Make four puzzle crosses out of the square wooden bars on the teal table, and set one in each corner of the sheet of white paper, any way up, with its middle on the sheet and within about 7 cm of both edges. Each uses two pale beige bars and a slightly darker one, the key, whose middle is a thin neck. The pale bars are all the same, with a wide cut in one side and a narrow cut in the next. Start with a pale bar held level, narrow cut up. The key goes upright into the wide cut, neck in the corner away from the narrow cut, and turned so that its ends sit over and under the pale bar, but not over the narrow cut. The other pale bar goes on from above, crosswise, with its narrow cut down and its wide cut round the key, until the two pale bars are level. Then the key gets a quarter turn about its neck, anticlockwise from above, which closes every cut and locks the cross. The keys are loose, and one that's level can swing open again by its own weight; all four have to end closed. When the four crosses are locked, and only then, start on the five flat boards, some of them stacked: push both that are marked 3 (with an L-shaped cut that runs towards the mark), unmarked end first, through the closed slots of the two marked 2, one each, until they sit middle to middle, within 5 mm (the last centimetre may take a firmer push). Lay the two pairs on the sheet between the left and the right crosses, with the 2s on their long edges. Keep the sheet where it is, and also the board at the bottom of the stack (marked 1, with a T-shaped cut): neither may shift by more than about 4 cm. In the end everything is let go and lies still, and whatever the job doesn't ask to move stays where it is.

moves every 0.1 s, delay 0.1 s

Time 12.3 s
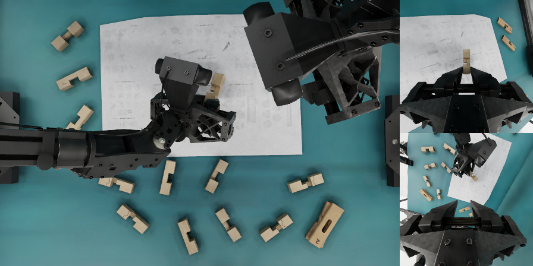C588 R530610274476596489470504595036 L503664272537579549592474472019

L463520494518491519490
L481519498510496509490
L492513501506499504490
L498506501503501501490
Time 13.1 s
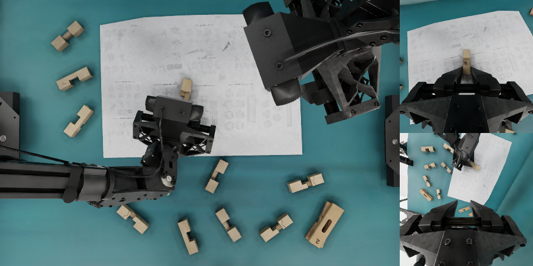C588 R530610274476596489470504595036 L491672271515572567598499479019

L499502500
L499502500
L498501500
L498502500
L498501500
L498501500
L498501499
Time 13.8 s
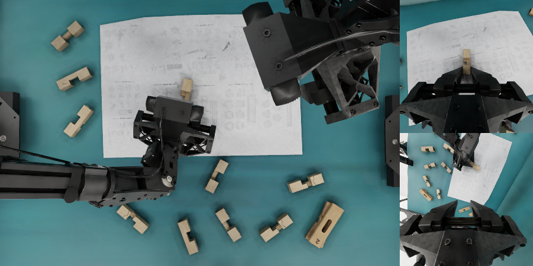C588 R530610274476596488470504595036 L491672271515572568598499479019

L498501500
L498501499
L498502499
hold
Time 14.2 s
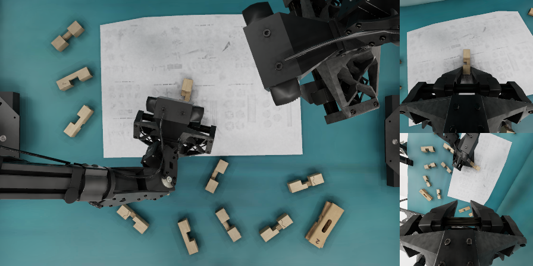C588 R530610274476596488470504595036 L491672271516571568598500478019

L498501499
L498501500
hold
L499501500500500500515
L499501500500500500515
L499501500500500501513
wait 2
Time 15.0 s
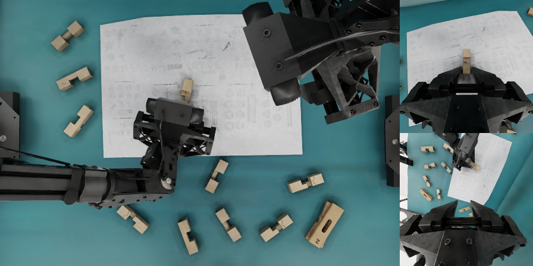C588 R530610274476596488470504595036 L491672271516571568598500478032

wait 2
R487507517508500505500 L499482495499499500500
R474514533515501510500 L500463488
R460519552525500516500 L499461459493499499500
R452519563531498520500 L502463433489500497500
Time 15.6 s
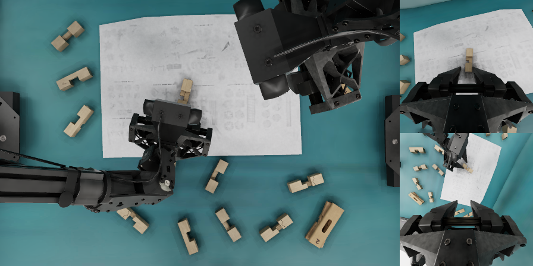C588 R524613281469595500470490595036 L488669268511573567598504480032

R446513565536493524513 L499474416486501497508
R444507562539489525513 L495480411486501498508
R444499546539482526508 L492484421487501499505
R446494531538477526500 L491484431488501499500
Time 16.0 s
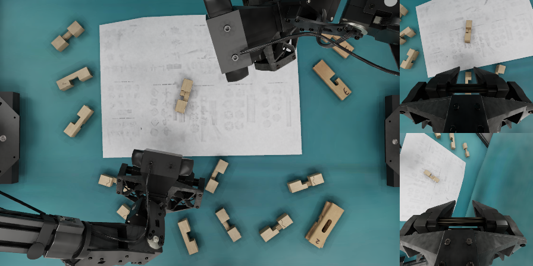C588 R503618305439571536471438573048 L482665238508583555598504480039

R451490508535472526500 L497484459492500498500
R455490491532469525500 L504484481495500496500
R465492468528465525500 L509484496498500495500
R473493454523463525500 L511485499498500495500
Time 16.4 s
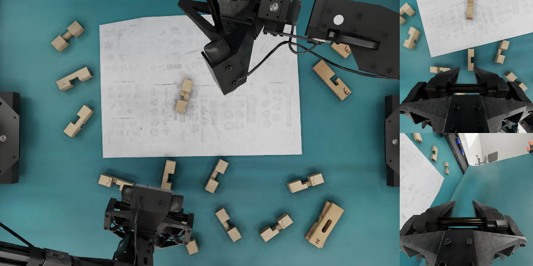C588 R486616304411534530475408530049 L478665227506587550598505479039

R488497440518460524500 L511485499498500495500
R499501433514459522500 L511485499498500495500
R509502441509465518500 L508488500499500496500
R514502451505472513500 L505493501
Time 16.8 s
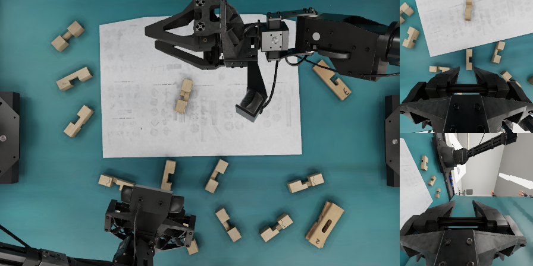C588 R482615283401506488493400503049 L480662227509587548598502479039

R511500473502484508500 L503496500
R507500489500493503500 L502498501
R504500499 L501499500
R503499502
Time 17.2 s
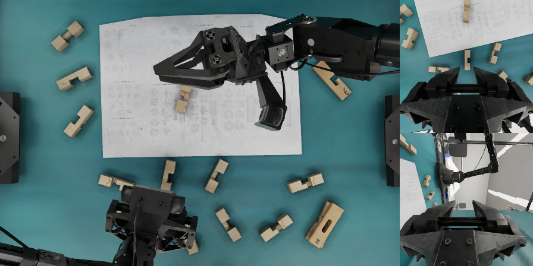C588 R484616275403501475499400500049 L481661227510587548598501479040

R502499502
R502499501
R502499501
hold
R500498501
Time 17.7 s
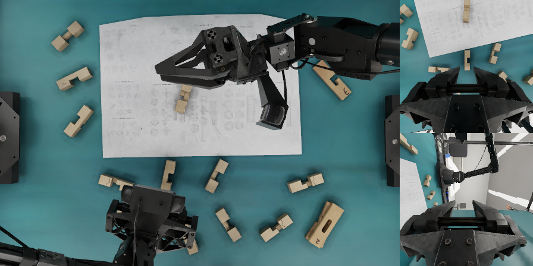C588 R485616276403501474499400500049 L481661227510587548598501479040

R500498500
hold
R500498499
R500498500
R500498500
R500498499
R500498499
R500498500
R500498500 L502509502
L504517505
L504523505
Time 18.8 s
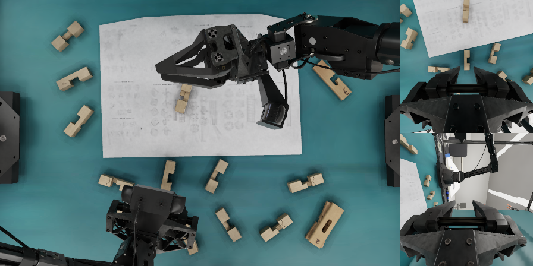C588 R485616276403501475499400500049 L482661227511587548598500479040

L500528505
L497527505501499502500
L495525504502499503500
L495522504502499503500
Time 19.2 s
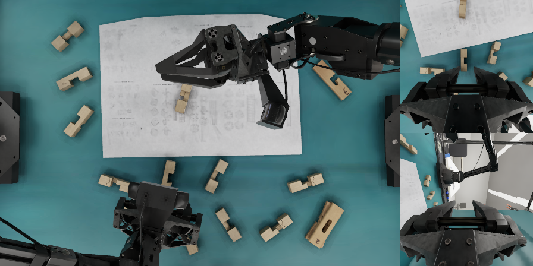C588 R485616276403501475499400500049 L483667227512588547598498479040

L494520505502499503500
L495516504
L495514504
L494512504501500503500
